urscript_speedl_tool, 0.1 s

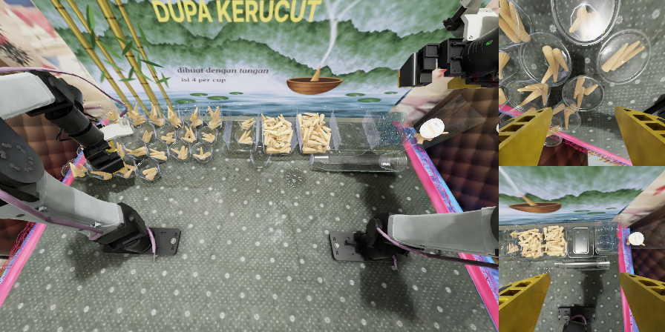R 372 240 347, 3 86 50, 100 0 -5, 94. L -417 465 317, 2 100 1, 61 0 -79, 84. Camera 557, -1 85 52, 100 1 0

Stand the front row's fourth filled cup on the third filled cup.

speedl(in_tool([0.000, 0.000, 0.000, 0.00, 0.00, 0.00]), a=5) # right
rq_move(0) # right
speedl(in_tool([-0.004, -0.002, 0.000, 0.01, 0.00, -0.03]), a=5) # left
rq_move(27) # left
